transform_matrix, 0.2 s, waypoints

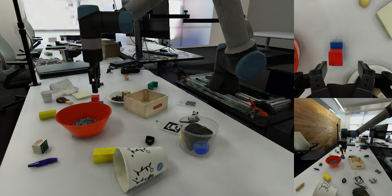R 626 -74 95, 0 0 -100, -31 -95 0, 55. Camera 731 689 358, -37 -84 -39, -92 40 0
matrix: 0.950 -0.312 -0.002 0.626 -0.312 -0.950 0.000 -0.074 -0.001 0.001 -1.000 0.095; gripper: 0.055

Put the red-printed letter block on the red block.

matrix: 0.950 -0.313 0.001 0.573 -0.313 -0.950 0.000 -0.151 0.001 0.000 -1.000 0.127
